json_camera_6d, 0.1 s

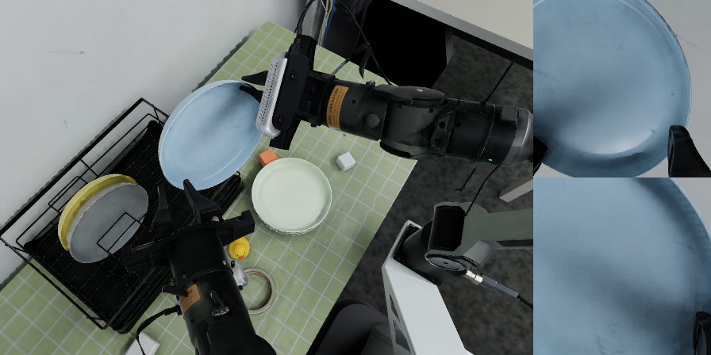R -24 -127 475, -79 -29 53, 25 -96 -16, 4. L -111 22 422, -41 -69 60, -91 24 -35, 23. Camera 773, 2 -41 -91
{"right": {"position": [-0.024, -0.127, 0.475], "rotation": [-0.554, -0.005, -0.832, 0.246, -0.956, -0.159], "gripper": 0.004}, "left": {"position": [-0.111, 0.022, 0.422], "rotation": [-0.097, 0.686, 0.721, -0.907, 0.238, -0.347], "gripper": 0.023}}

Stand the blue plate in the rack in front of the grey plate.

{"right": {"position": [-0.024, -0.127, 0.475], "rotation": [-0.554, -0.005, -0.832, 0.246, -0.956, -0.158], "gripper": 0.000}, "left": {"position": [-0.125, 0.005, 0.435], "rotation": [-0.091, 0.691, 0.717, -0.919, 0.219, -0.328], "gripper": 0.023}}
